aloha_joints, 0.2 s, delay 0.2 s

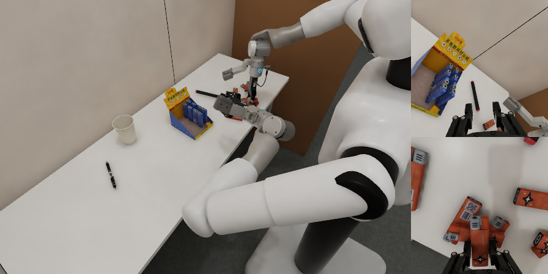R joints 109 40 -133 -77 82 54 24, 473 -291 39, 1 0 -100, 69 -72 0, 26. L joints -58 30 91 -123 -79 -49 72, 444 -9 222, 94 -24 -24, 4 -62 78, 31. Camera 64 535 750, 44 -51 -74, -77 -64 -1
[-1.020, 0.523, 1.586, -2.146, -1.375, -0.856, 1.261, 0.42, 1.898, 0.702, -2.327, -1.347, 1.434, 0.945, 0.416, 0.36]

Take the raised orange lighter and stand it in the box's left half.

[-1.020, 0.523, 1.586, -2.146, -1.375, -0.856, 1.261, 0.42, 1.879, 0.708, -2.298, -1.345, 1.413, 0.965, 0.419, 0.00]
